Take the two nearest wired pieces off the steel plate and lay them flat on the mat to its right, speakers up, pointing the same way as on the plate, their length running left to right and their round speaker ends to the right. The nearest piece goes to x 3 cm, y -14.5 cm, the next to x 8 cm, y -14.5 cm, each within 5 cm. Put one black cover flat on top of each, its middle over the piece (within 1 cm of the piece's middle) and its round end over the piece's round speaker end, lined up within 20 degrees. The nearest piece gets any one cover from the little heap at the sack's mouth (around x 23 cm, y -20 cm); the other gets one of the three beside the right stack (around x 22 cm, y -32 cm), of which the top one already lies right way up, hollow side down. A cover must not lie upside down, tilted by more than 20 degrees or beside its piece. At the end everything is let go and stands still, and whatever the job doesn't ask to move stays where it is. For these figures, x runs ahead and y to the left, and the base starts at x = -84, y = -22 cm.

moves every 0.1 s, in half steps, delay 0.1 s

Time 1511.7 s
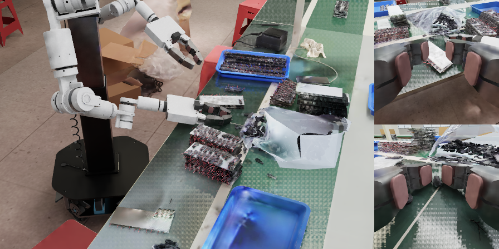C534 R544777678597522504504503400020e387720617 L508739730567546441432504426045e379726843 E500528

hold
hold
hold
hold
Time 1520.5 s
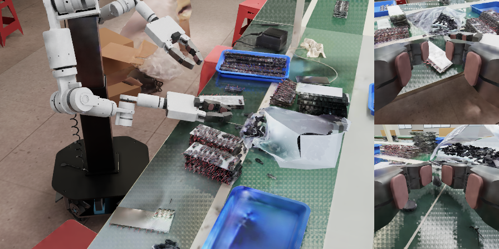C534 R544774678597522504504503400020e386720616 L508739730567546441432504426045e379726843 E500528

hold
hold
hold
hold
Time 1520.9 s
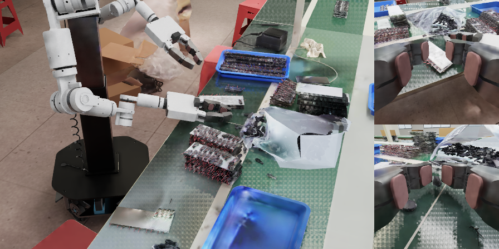C534 R544774678597522504504503400020e386720616 L508739730567546441432504426046e379726843 E500528

hold
hold
hold
hold
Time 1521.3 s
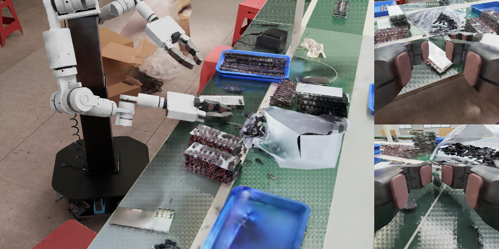C534 R544774678597522504504503400020e386720616 L508739730567546441432504426046e379726843 E500528

hold
hold
hold
hold
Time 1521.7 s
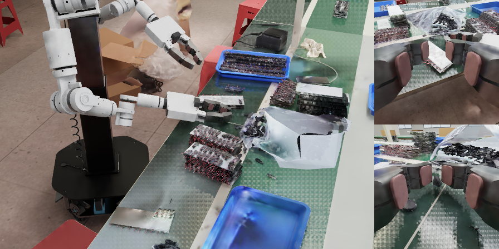C534 R544774678597522504504503400020e386720616 L508739730567546441432504426046e379726843 E500528

hold
hold
hold
hold
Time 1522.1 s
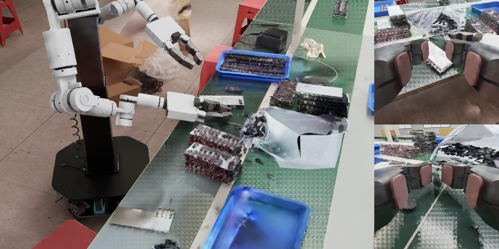C534 R544774678597522504504503400020e386720616 L508739730567546441432504426046e379726843 E500528

hold
hold
hold
hold
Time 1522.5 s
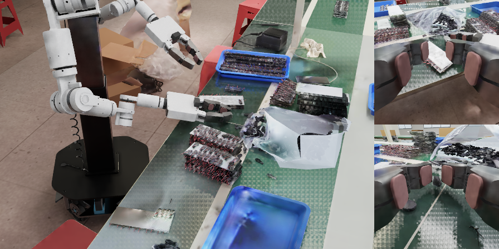C534 R544774678597522504504503400020e386720616 L508739730567546441432504426047e379726843 E500528

hold
hold
hold
hold
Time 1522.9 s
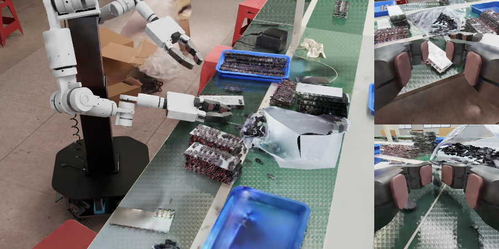C534 R544774678597522504504503400020e386720616 L508739730567546441432504426047e379726843 E500528

hold
hold
hold
hold
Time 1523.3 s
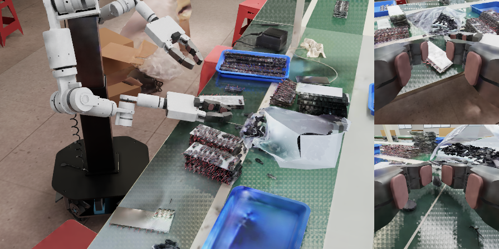C534 R544774678597522504504503400020e386720616 L508739730567546441432504426047e379726843 E500528

hold
hold
hold
hold
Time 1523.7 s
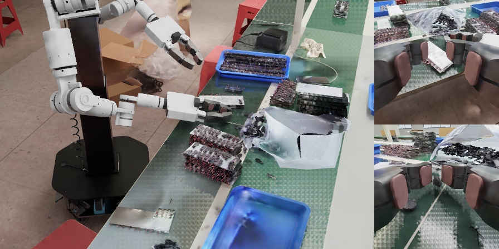C534 R544774678597522504504503400020e386720616 L508739730567546441432504426047e379726843 E500528

hold
hold
hold
hold
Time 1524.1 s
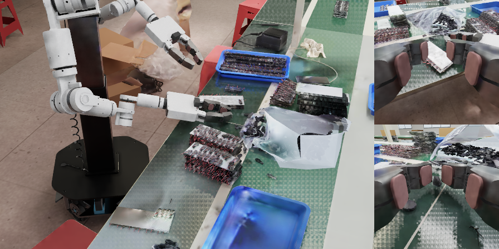C534 R544774678597522504504503400020e386720616 L508739730567546441432504426048e379726843 E500528

hold
hold
hold
hold
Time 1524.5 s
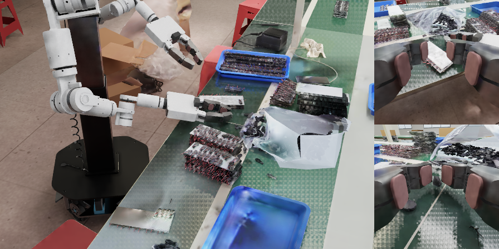C534 R544774678597522504504503400020e386720616 L508739730567546441432504426048e379726843 E500528

hold
hold
hold
hold
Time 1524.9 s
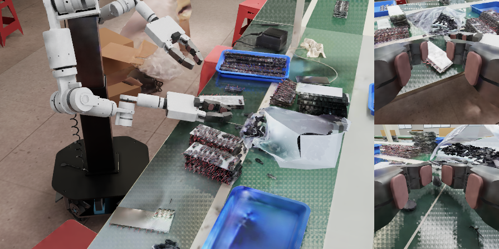C534 R544774678597522504504503400020e386720616 L508739730567546441432504426047e379726843 E500528

hold
hold
hold
hold
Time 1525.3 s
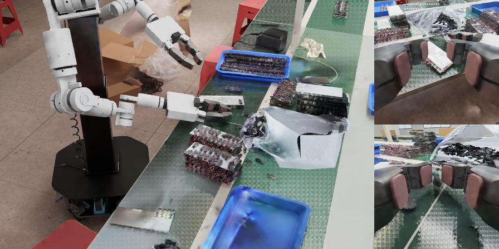C534 R544774678597522504504503400020e386720616 L508739730567546441432504426047e379726843 E500528

hold
hold
hold
hold
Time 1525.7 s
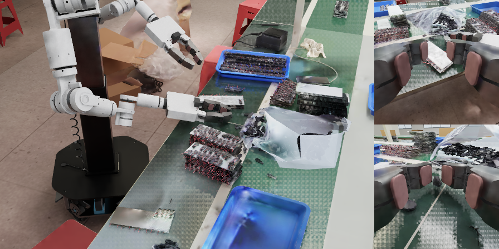C534 R544774678597522504504503400020e386720616 L508739730567546441432504426047e379726843 E500528

hold
hold
hold
hold
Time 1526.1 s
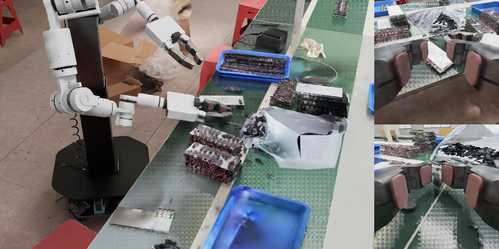C534 R544774678597522504504503400020e385720616 L508739730567546441432504426047e379726843 E500528

hold
hold
hold
hold
